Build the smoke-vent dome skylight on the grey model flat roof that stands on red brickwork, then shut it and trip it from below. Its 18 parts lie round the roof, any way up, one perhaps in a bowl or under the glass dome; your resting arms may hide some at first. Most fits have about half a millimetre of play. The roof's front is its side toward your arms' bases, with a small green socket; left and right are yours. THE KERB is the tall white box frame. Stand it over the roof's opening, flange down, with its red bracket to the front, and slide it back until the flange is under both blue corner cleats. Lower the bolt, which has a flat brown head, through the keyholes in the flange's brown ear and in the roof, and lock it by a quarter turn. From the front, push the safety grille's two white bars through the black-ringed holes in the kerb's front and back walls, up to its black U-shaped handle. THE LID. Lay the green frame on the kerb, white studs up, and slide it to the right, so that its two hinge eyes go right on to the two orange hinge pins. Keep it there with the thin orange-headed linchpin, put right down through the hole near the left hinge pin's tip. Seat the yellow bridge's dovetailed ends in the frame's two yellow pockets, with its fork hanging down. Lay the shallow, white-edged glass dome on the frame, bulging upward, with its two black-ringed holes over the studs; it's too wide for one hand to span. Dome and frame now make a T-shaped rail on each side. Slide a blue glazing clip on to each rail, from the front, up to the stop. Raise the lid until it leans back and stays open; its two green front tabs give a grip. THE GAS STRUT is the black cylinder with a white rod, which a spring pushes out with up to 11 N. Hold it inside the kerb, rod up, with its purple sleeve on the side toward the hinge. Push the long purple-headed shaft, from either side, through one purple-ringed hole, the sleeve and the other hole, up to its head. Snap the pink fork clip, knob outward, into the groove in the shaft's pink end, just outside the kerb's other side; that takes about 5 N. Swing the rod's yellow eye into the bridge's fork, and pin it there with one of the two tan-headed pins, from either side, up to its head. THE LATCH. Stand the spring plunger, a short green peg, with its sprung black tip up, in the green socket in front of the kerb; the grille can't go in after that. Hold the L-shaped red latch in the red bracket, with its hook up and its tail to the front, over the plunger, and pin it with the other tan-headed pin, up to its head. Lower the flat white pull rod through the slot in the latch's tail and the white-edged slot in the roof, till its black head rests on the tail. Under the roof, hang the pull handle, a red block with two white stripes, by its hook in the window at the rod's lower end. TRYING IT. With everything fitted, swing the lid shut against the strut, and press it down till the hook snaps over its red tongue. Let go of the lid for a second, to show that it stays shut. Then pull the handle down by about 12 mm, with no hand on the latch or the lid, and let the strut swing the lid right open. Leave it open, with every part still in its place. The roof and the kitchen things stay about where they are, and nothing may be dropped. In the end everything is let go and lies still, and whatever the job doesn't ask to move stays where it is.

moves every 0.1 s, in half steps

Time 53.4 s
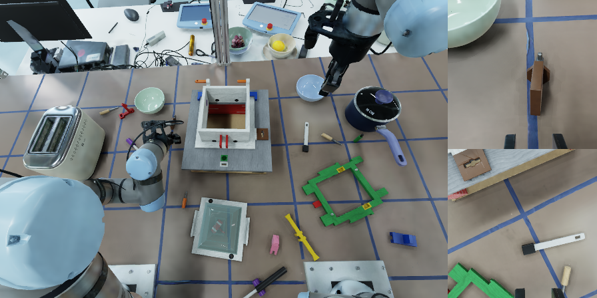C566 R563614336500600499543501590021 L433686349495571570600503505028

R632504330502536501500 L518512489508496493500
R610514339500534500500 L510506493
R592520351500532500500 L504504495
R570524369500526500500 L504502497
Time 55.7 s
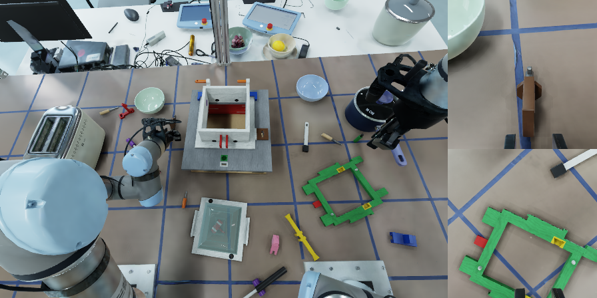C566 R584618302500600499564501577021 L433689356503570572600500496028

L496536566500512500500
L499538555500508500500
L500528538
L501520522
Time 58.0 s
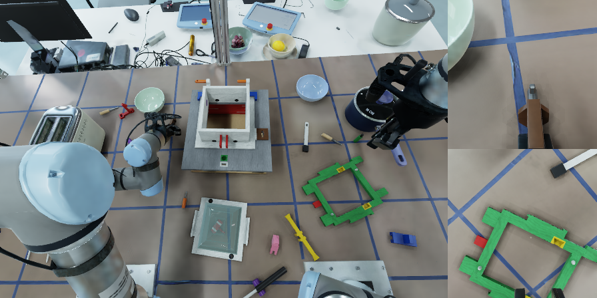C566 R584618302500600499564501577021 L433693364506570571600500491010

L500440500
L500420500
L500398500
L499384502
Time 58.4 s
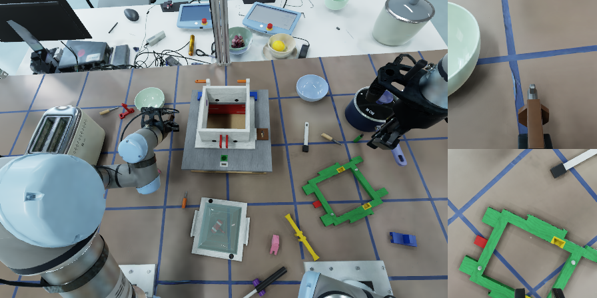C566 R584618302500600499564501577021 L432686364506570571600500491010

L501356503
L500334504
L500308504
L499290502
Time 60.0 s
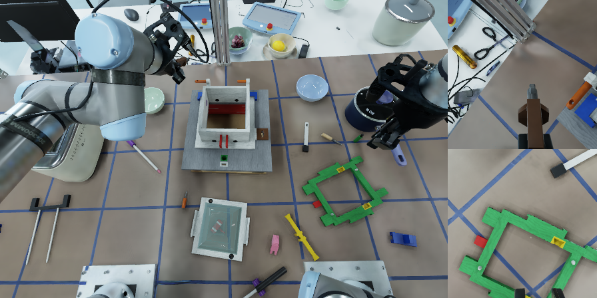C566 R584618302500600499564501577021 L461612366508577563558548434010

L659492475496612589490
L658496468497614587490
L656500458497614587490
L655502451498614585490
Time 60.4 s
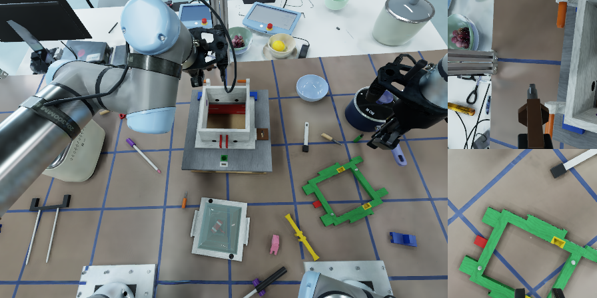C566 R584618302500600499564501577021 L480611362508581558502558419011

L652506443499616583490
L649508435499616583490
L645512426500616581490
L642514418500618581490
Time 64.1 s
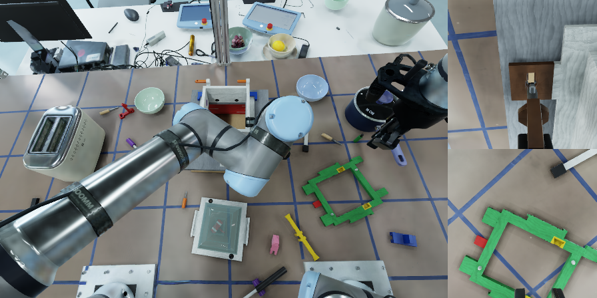C566 R584618302500600499564501577021 L524643333502586550400500504011

L500508500
L500508500
L500508500
L500508500
L500506500
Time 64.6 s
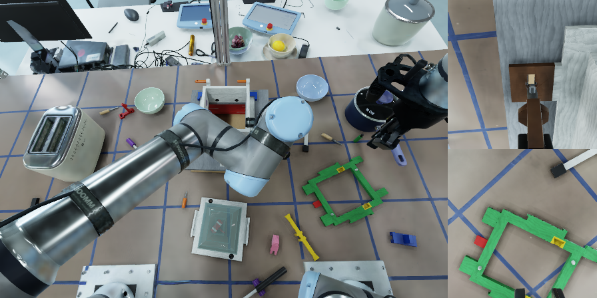C566 R584618302500600499564501577021 L524644333502586550400500504011

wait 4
L500500500
L500502500
L500504500
L500506500
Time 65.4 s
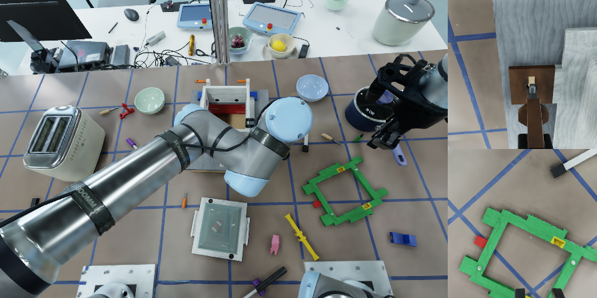C566 R584618302500600499564501577021 L524644333502586550400500504011

L500508500
L500508500
L500508500
L500508500
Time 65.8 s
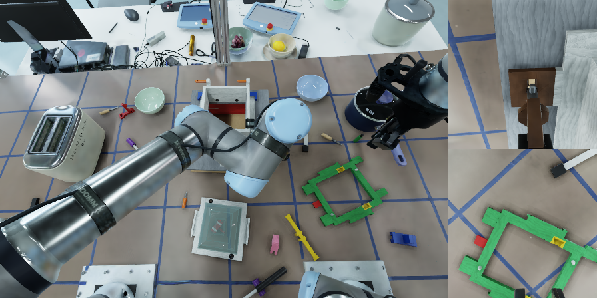C566 R584618302500600499564501577021 L524645333502586550400500504011

L500508500
L500508500
L500508500
L498510499
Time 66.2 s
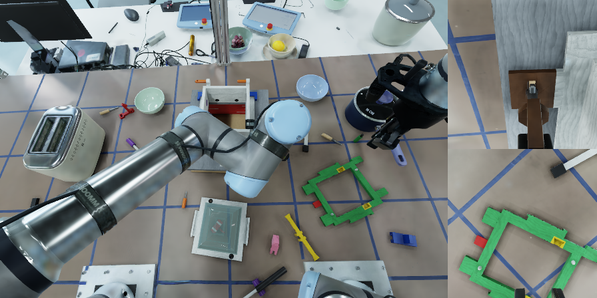C566 R584618302500600499564501577021 L524646333502586550400500504011

L498512499
L498512499
L498510499
L500508500
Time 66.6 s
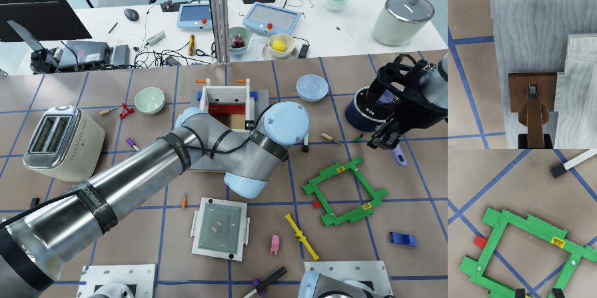C566 R584618302500600499564501577021 L524647333502586550400500504011

L500508500
L500508500
L500508500
L500508500
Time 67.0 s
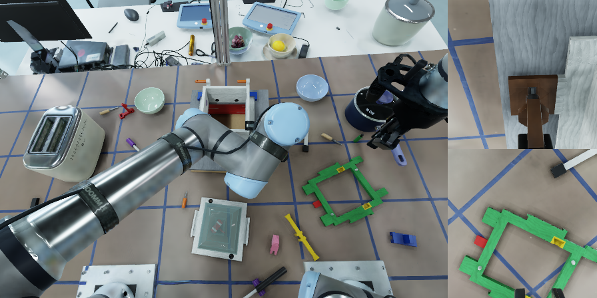C566 R584618302500600499564501577021 L524648333502586550400500504011

L500508500
L500508500
L500508500
L500508500
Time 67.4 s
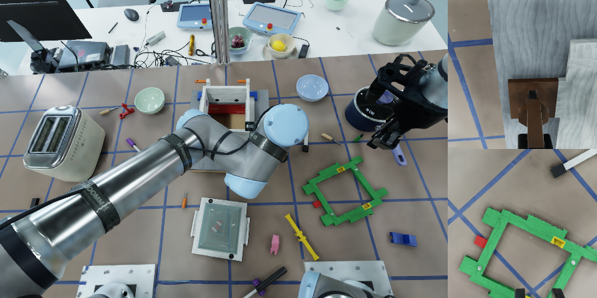C566 R584618302500600499564501577021 L524649333502586550400500504011

L500508500
L500508500
L500508500
L500508500
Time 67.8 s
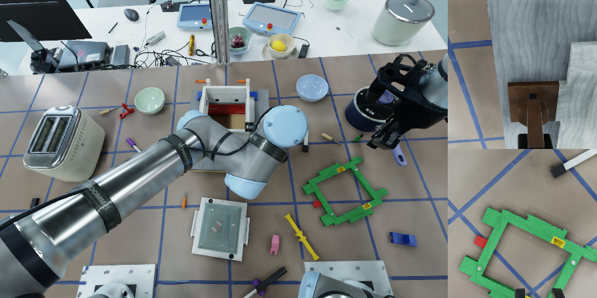C566 R584618302500600499564501577021 L524650333502586550400500504011

L500510500
L500508500
L501506498
L501506498
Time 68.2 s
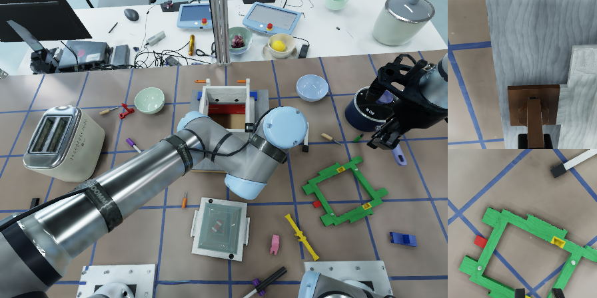C566 R584618302500600499564501577021 L524651333502586550400500504011

L501506498
L500508500
L500508500
L500510500
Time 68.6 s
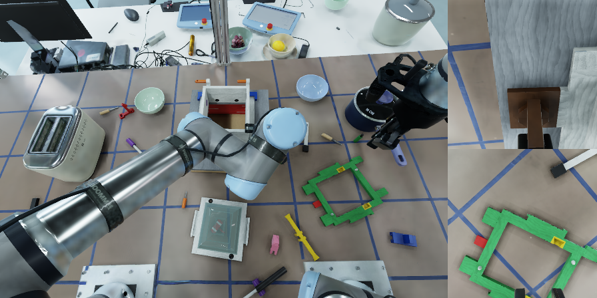C566 R584618302500600499564501577021 L524652333502586550400500504011

L500510500
L500506500
L501506498
L500500500
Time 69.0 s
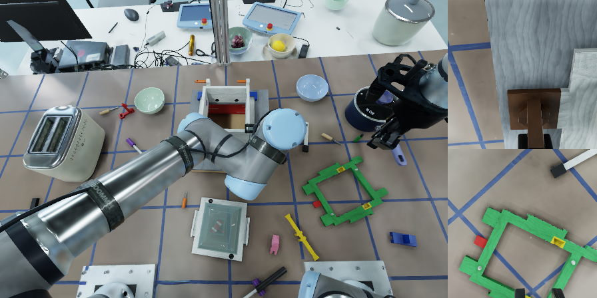C566 R584618302500600499564501577021 L524652333502586551400500504011

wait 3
L500500500500496500490
L500500500500490500490
L500500500500484500490
L500500500500480500490
L500500500500474500490
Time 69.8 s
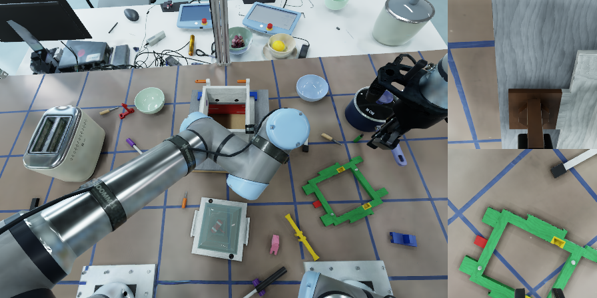C566 R584618302500600499564501577021 L524652334500586551400500500011

L500500500500470500490
L500500500500466500490
L500500500500460500490
L500500500500454500490
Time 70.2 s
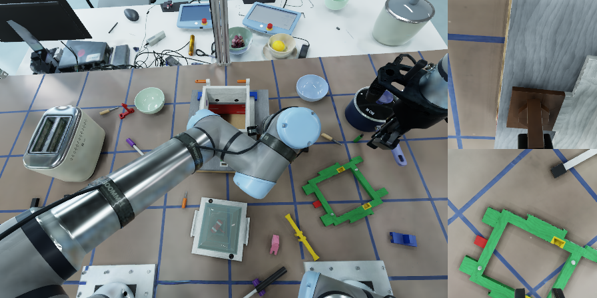C566 R584618302500600499564501577021 L524652334493586550401501485011

L500500500500450500490
L501500498500444500490
L501500498500438500490
L501500498500434500490
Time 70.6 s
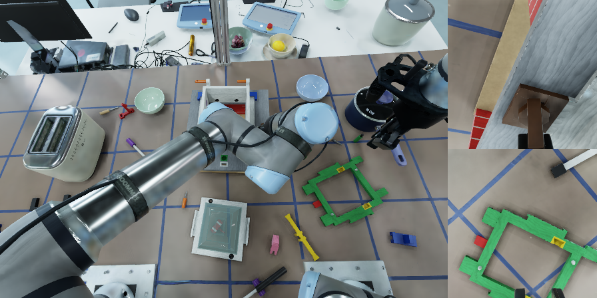C566 R584618302500600499564501577021 L524652334482586547407501463011

L501500498500430500490
L501500498499426502490
L502500496499424502490
L502500496499440502490
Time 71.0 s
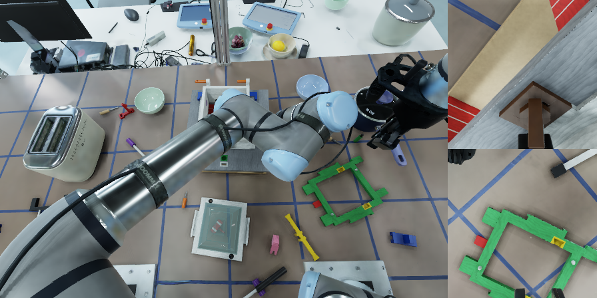C566 R584618302500600499564501577021 L524652334468586539423500437011

L502500496502460501490
L502500496502476501490
L504500497502488501490
hold
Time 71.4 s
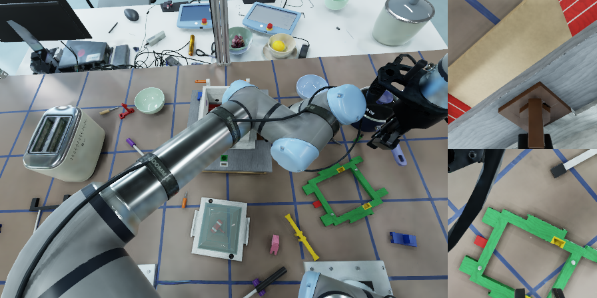C566 R584618302500600499564501577021 L524652334463586535432500427010

hold
hold
hold
hold
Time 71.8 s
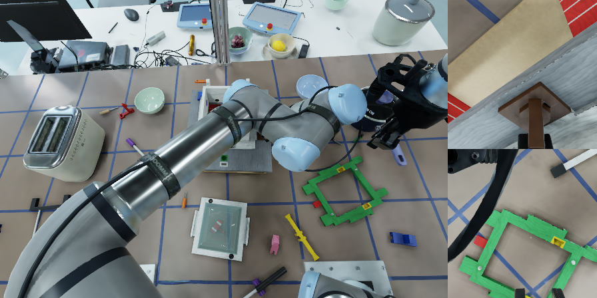C566 R584618302500600499564501577021 L524652334462586535433500426010

R519500498501506498517
R536500495501510498517
R572500492501522498517
R604502489501530498517
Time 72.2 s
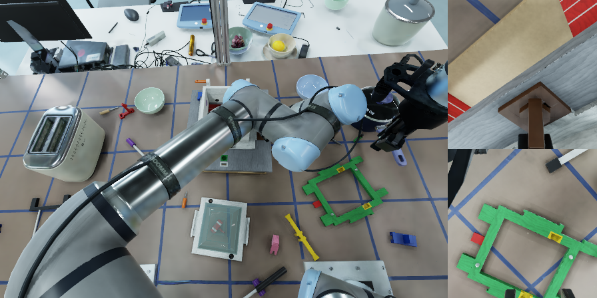C566 R587618302500600499566500575034 L524652334462586535433500426010

R624502485502536501500
R636502482502540501500
R630502481500538500500
R619500481500534500500
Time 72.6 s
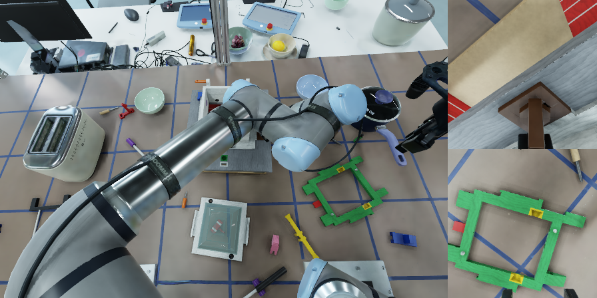C566 R603618300500600500578500563038 L524652334462586535433500426010

R598500484501528498500
R578500488501522498500
R554500492501516498500
R535500496500510500500
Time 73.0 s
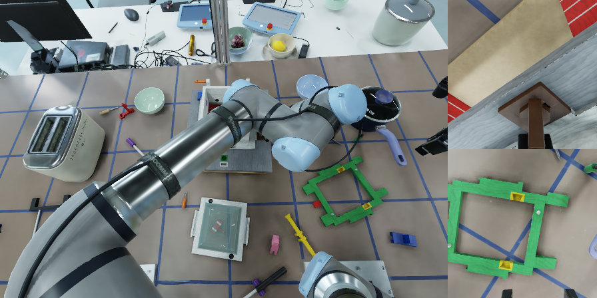C566 R613618298501600500584499555038 L524652334462586535433500426010

R521500499
R511500501
R506498501
hold
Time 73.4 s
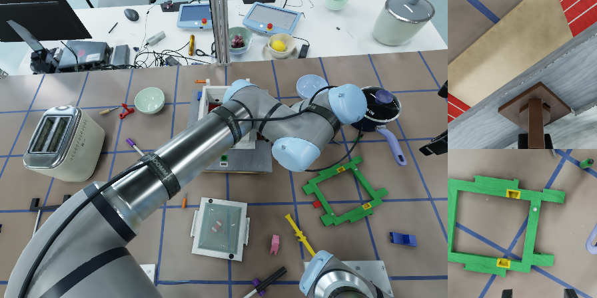C566 R615618298501600500585500553038 L524652334462586535433500426010

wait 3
L503500499498496499490
L503500499498492499490
L503500499498484499490
L503500499499478497490
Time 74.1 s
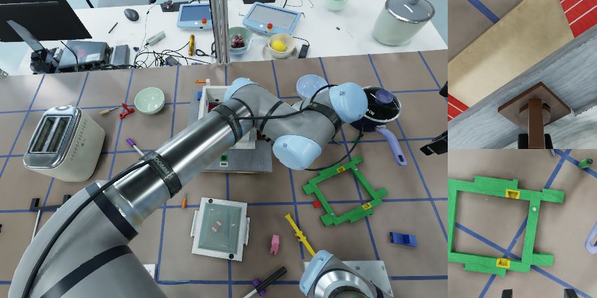C566 R615618298500600500585500553038 L523652334461586533435500424010

L504500497501470498490
L504500497501462498490
L504500497500454500490
L504500497500446500490
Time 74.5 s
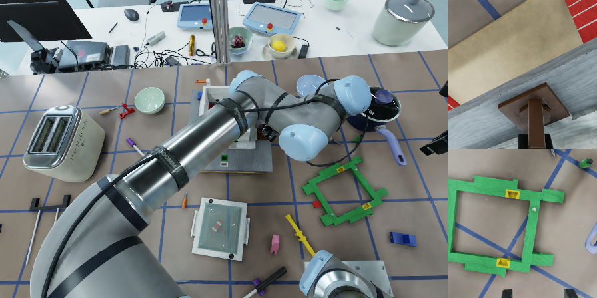C566 R615618298500600500585500553038 L523652333457586527447500415011

L502500496500442500490
L501500498500440500490
L501500498500440500490
L501500498500444500490
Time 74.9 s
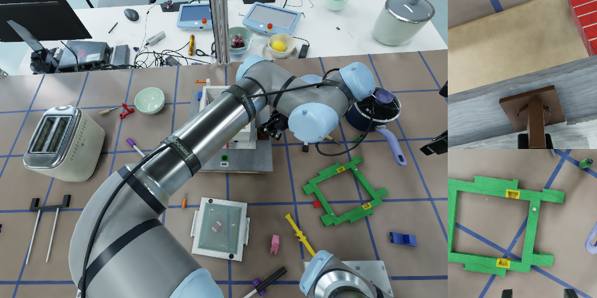C566 R615618298500600500585500553038 L523652333451586516469500405011

L501500498500450500490
L501500498500456500490
L501500498500464500490
L503500499500470500490
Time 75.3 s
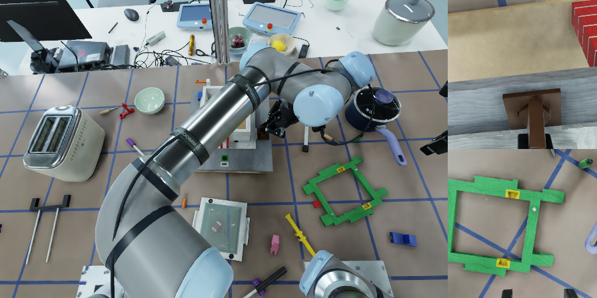C566 R615618298501600500585500553038 L523652333449586507486500401011

L503500499500480500490
L503500499500488500490
L502500501500494500490
hold
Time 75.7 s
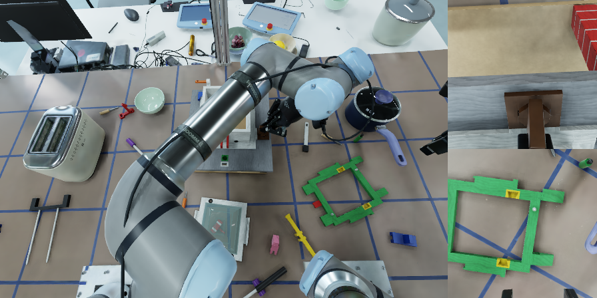C566 R615618298501600500585500553038 L523652333449586503494500400011

hold
hold
hold
L502500501501500498514
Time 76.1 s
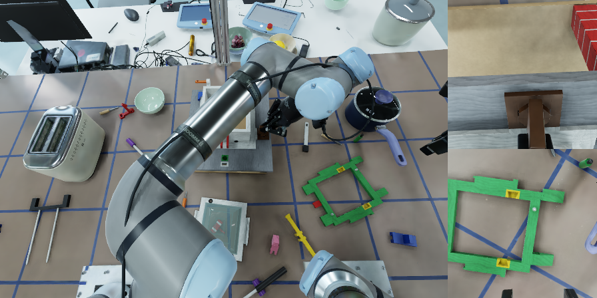C566 R615618298501600500585500553038 L523652333449586503495500400011

L503500499501500498510
L502500501501500498510
L502500501501500498510
L507486499
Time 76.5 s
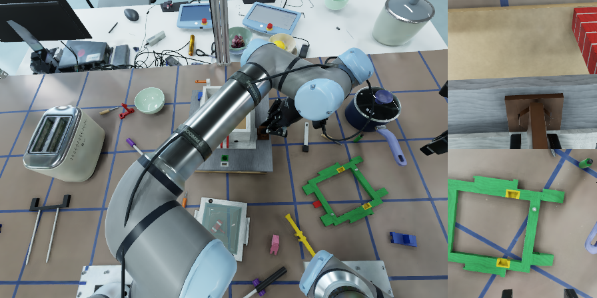C566 R615618298501600500585500553038 L524653333449586503495500400021

L513472500
L523454498
L532446497
L534446498
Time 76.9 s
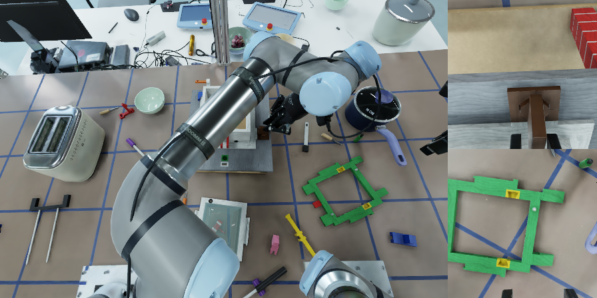C566 R615618298501600500585500553038 L526648333449586503495500400020

L534446498
L507446514500494500500
L481446531498490499500
L436446556499484497500
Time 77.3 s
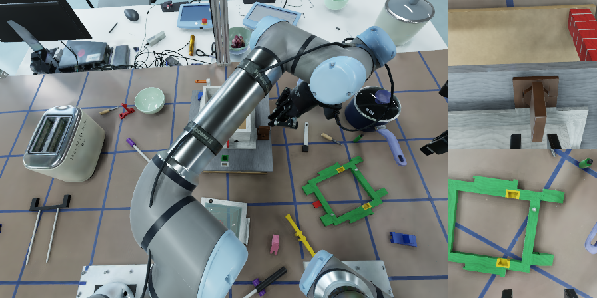C566 R615618298501600500585500553038 L528641334449586502496500400020

L398444581499478497500
L362448597500472496500
L336450607500468496500
L315454608500464496500
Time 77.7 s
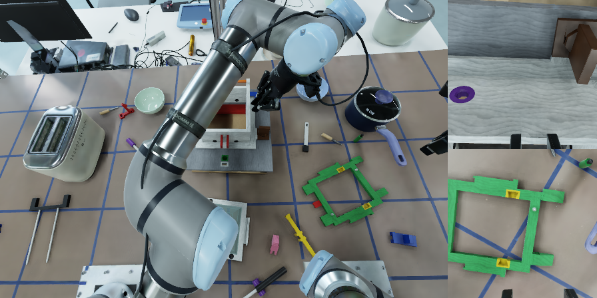C566 R615618298501600500585500553038 L513636345451587496507500400020

L303450607501462494500
L293454600501462494500
L287458593501462494500
L280462583501462494500
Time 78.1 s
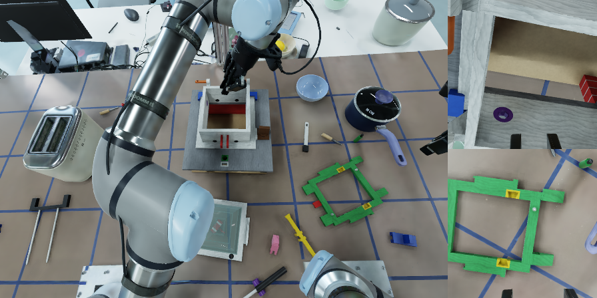C566 R615618298501600500585500553038 L492631357454588490521500402020

L276464574501462494500
L273466562501460494500
L270468554503460493500
L269470542503460493500
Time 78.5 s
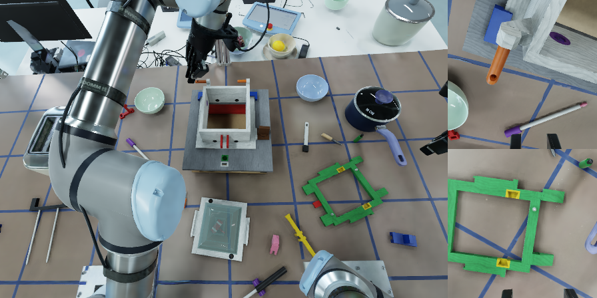C566 R615618298501600500585500553038 L465627366458589483536499407020

L266472533503460493500
L265474521503460493500
L263478511503460495500
L263480498504460495500
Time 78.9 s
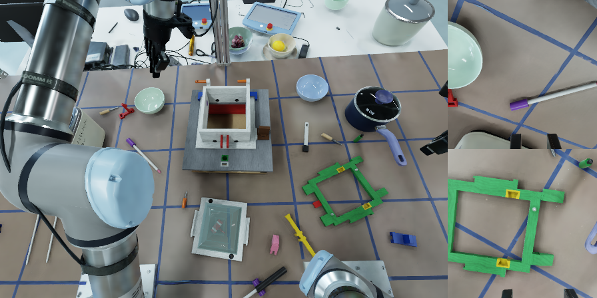C566 R615618298501600500585500553038 L433624370465591477553499415021

L263482487504458495500
L265484474504458495500
L265486465505458494500
L269488452505458494500
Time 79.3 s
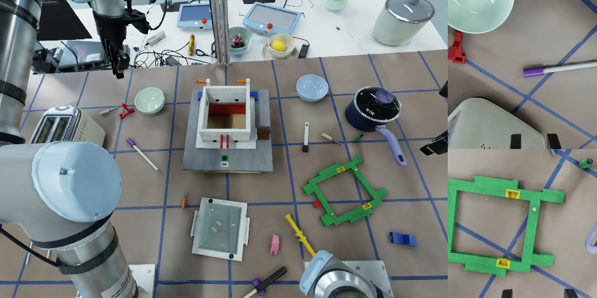C566 R615618298501600500585500553038 L405622368471592473567499426021

L268490443505458494500
L273494429506458496500
L277496420506456496500
L283500408506456496500
